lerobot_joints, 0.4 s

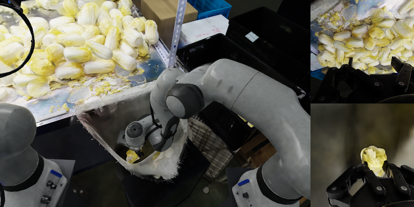R joints 47 90 4 -77 -81 169 1, 301 95 -356, 20 6 -98, -79 -58 -19, 37. L joints 2 -62 10 -160 6 126 6, 350 431 404, 47 1 -88, -2 100 0, 88. Camera -194 -10 710, 62 0 -79, 4 -100 2
{"right_j1.pos": 47.3, "right_j2.pos": 90.2, "right_j3.pos": 4.4, "right_j4.pos": -77.4, "right_j5.pos": -80.7, "right_j6.pos": 169.2, "right_j7.pos": 1.1, "right_grip.pos": 42, "left_j1.pos": 2.4, "left_j2.pos": -62.3, "left_j3.pos": 9.7, "left_j4.pos": -160.3, "left_j5.pos": 5.8, "left_j6.pos": 126.1, "left_j7.pos": 6.4, "left_grip.pos": 100}

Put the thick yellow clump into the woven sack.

{"right_j1.pos": 46.8, "right_j2.pos": 92.7, "right_j3.pos": 5.2, "right_j4.pos": -74.4, "right_j5.pos": -79.3, "right_j6.pos": 168.5, "right_j7.pos": -1.1, "right_grip.pos": 7, "left_j1.pos": 2.4, "left_j2.pos": -62.3, "left_j3.pos": 9.7, "left_j4.pos": -160.3, "left_j5.pos": 5.8, "left_j6.pos": 126.1, "left_j7.pos": 6.4, "left_grip.pos": 100}
